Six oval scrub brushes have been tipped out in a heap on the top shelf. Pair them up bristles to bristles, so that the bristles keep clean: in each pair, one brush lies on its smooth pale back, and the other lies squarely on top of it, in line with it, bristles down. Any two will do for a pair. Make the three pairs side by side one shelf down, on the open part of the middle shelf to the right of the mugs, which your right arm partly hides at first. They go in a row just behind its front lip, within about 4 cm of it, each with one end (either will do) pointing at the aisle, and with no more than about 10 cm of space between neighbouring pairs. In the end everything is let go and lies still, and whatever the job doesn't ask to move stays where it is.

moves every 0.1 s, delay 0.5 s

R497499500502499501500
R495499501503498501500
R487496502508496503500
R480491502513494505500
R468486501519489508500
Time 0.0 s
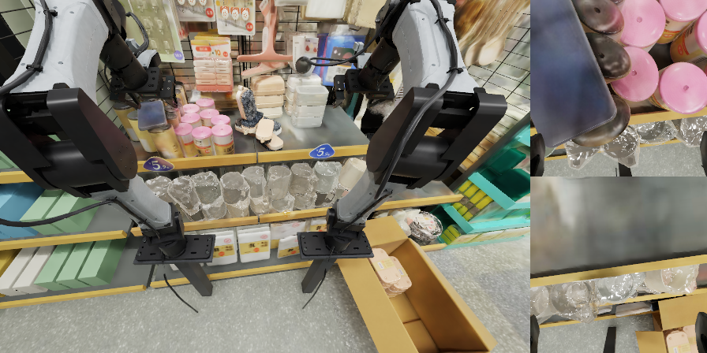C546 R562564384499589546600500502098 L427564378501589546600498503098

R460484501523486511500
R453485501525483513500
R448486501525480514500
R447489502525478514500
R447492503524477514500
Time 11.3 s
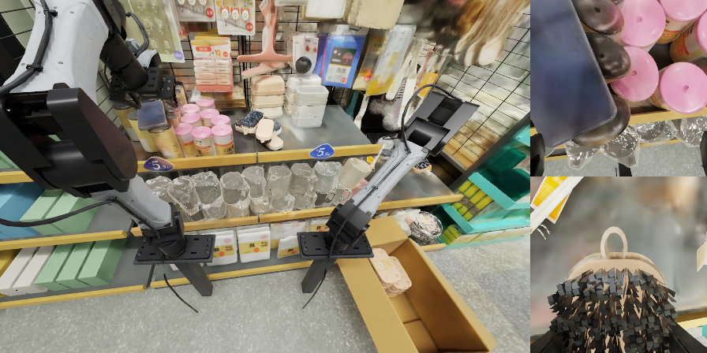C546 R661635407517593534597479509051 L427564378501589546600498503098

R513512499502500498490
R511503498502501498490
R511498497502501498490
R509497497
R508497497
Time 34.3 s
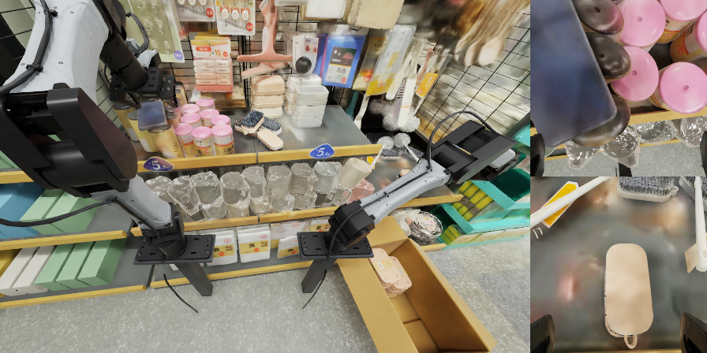C546 R668629390496569573599493512079 L427564378501589546600498503098

R429465503489517507500
R430467501489519507500
R430471500490519507500
R431472500491520506500
R432474501493519505500
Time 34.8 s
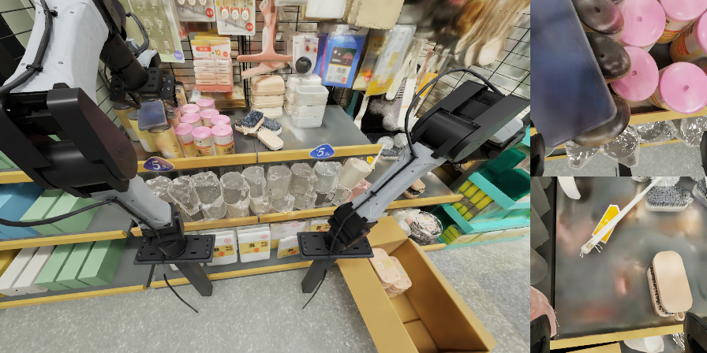C546 R642608387500573569600498502083 L427564378501589546600498503098

R433475501494519505500
R435476501496519505500
R437477501498519505500
R438477501499518505500
R439478501500517505500
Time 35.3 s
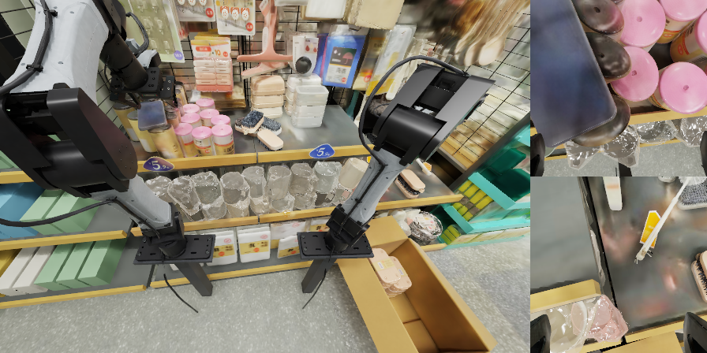C546 R611592392504578563599504489083 L427564378501589546600498503098

R441477503502516506500
R444472505505515505500
R444472510505515506500
R444475513504514506500
R443482517502514506500
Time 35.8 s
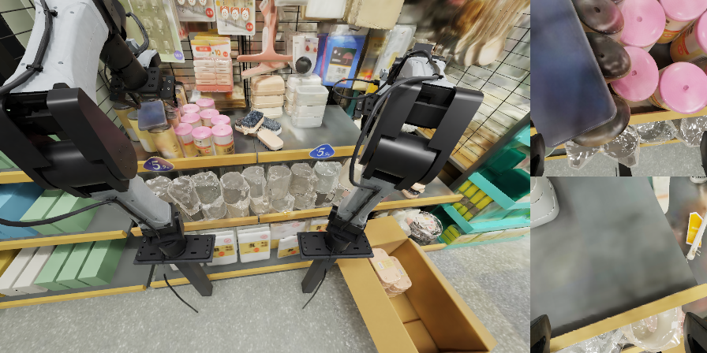C546 R579581398502578562597512481083 L427564378501589546600498503098

R443492521499514506500
R442494521499513505500
R441490520501513504500
R440490520501512502500
R440493521499511500500
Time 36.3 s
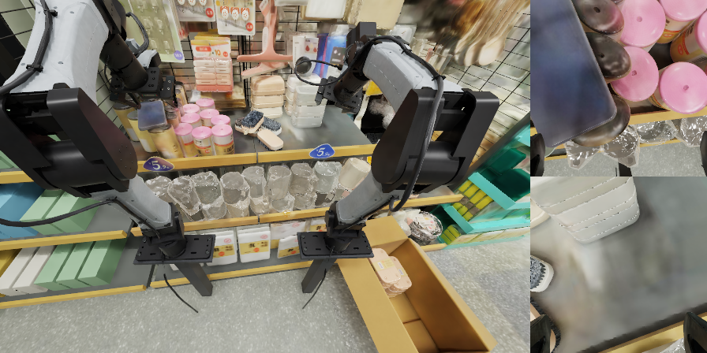C546 R548572404496576565595523479083 L427564378501589546600498503098

R441502523497510498500
R440508524497509496500
R446515524497509493500
R452519523497509492500
R469522521498509491500
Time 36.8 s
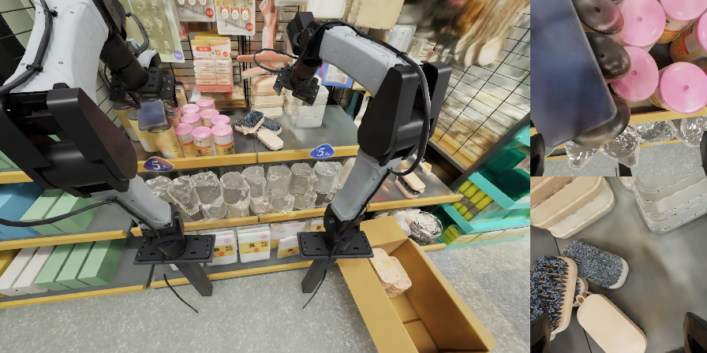C546 R517571412492580560593528475083 L427564378501589546600498503098

R482523519499508491500
R496516513500507492500
R502510509502505493500
R504502505503504494500
R505497503504503494500
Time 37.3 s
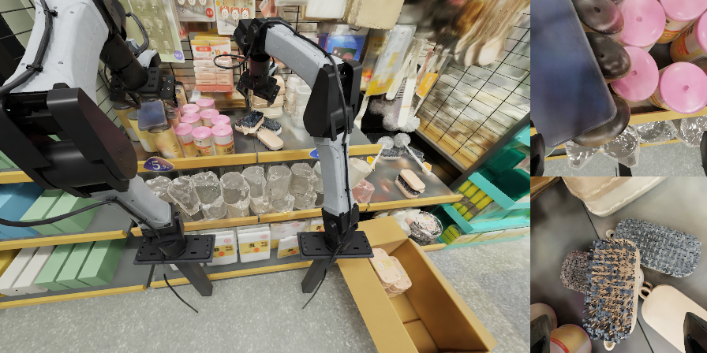C546 R491581421498587549593520470083 L427564378501589546600498503098

R505498503504503494500
R506499502504503494500
R506499502504503494500
R505499502503503494500
R506500501503503494500
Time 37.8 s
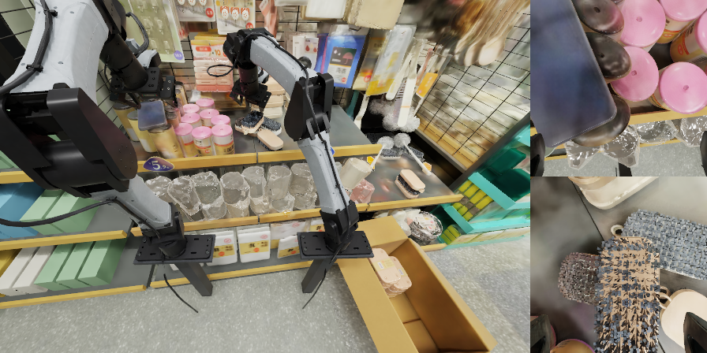C546 R489586424502589546593516466083 L427564378501589546600498503098

R505499501503503494500
R505500501503503494500
R505499502503503494500
R505499502503503494500
R505499502504503495500
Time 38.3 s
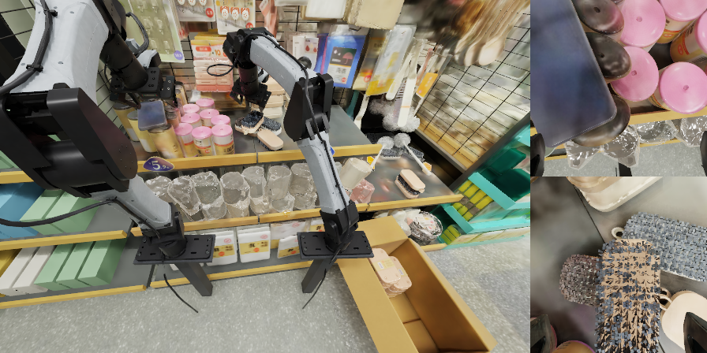C546 R489586424502589546593516466083 L427564378501589546600498503098

R505500502504503495500
R506500500503502494500
R507497499503502494500
R507496499503502494500
R507496499503502494500
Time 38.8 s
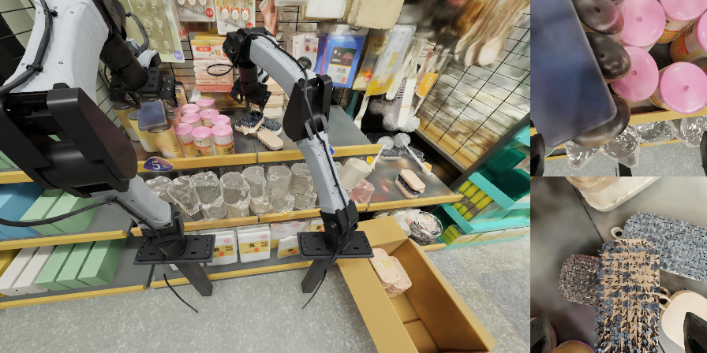C546 R489586424502589546593516466083 L427564378501589546600498503098

R508502500502502493500
R509508501500501492500
R510519502498500490500
R512530504496499488500
R512539505495499487500
R512540506495499487500
R513535506496500489500
R513530507497500490500
R514524506498501491500
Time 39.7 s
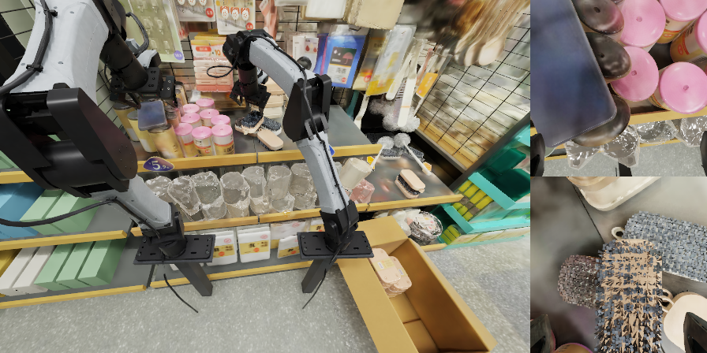C546 R488589424503589545593513466083 L427564378501589546600498503098

R513522505498501491500
R513518504499501492500
R512515504499502493500
R513512503499502493500
R512509503500502493500
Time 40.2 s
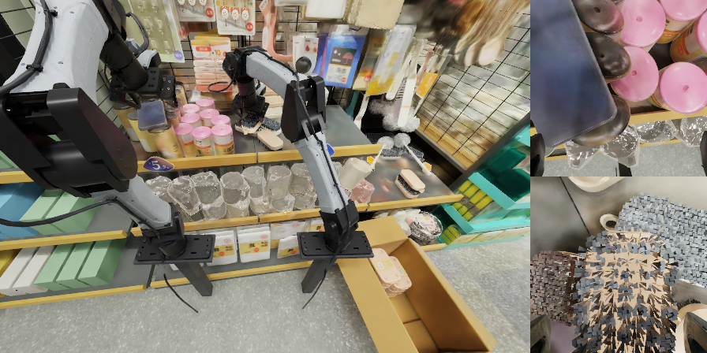C546 R489600426507592540595506468083 L427564378501589546600498503098

R509503503501501494500
R507497503502501495500
R507497503503501495500
R507498504503501495500
R507499504503501495500
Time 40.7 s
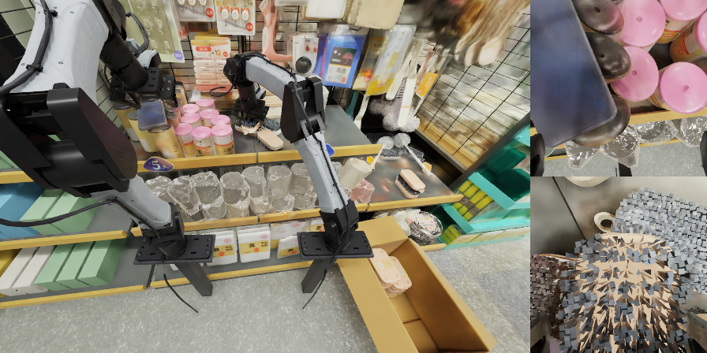C546 R489604426508592538595504469083 L427564378501589546600498503098

R507499503502501495500
R507499503502501495500
R507498503503501495500
R507499503502501495500
R507499503502501495500
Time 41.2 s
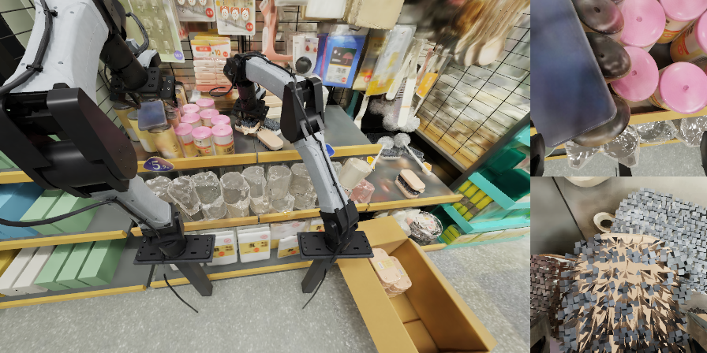C546 R489603426508592538595504469083 L427564378501589546600498503098

R507499503502501495500
R507499503502501495500
R507499503502501495500
R507499503502501495500
R507499503502501495500
R507499503503501495500
R506500503502501496500
R505500502501501497500
R503501501
R503501501
R503500501
R502500501
R502500501501501498460
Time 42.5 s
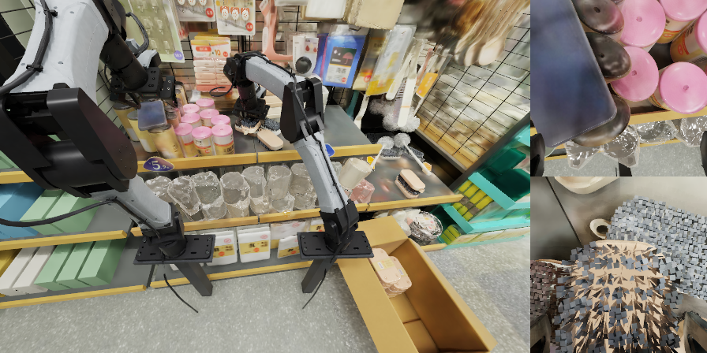C546 R490603427511591539595502468083 L427564378501589546600498503098

R502500501501501498460
R502500501501500499460
R502500501501500499460
R502500501501500499460
R502500500501501499460
R502500500
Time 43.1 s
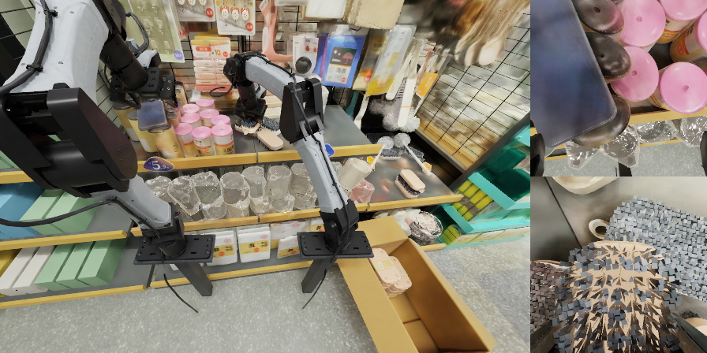C546 R490603427511591539595502468052 L427564378501589546600498503098

R503483499504501501490
R504467498506500502490
R504454498509500504490
R503441499512501506490
R510427496516501509490
R518415493519501512490
R538414485520501511490
